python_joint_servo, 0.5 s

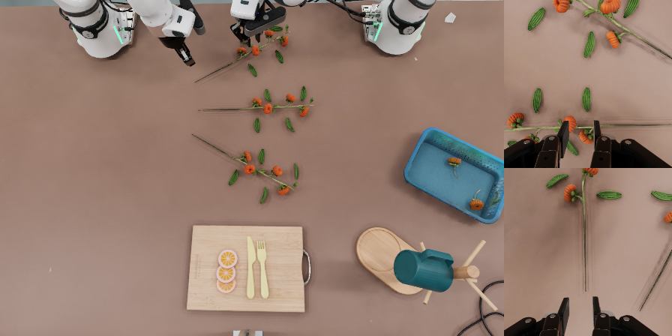R joints 13 -25 53 -162 51 143 -96, 159 -186 135, -10 17 -98, 88 48 -1, 30. L joints -44 7 -34 -132 7 136 -112, 114 19 165, 1 0 -100, 49 -87 0, 31. Camera 862 41 1059, -34 -2 -94, 0 100 -2
right.servo_j([0.235, -0.433, 0.927, -2.822, 0.897, 2.488, -1.670])
right.gripper.move(0.030)
left.servo_j([-0.762, 0.121, -0.600, -2.298, 0.128, 2.381, -1.960])
left.gripper.move(0.031)

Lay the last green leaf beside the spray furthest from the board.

right.servo_j([0.227, -0.424, 0.930, -2.815, 0.893, 2.493, -1.670])
left.servo_j([-0.762, 0.130, -0.600, -2.294, 0.130, 2.383, -1.962])
left.gripper.move(0.032)
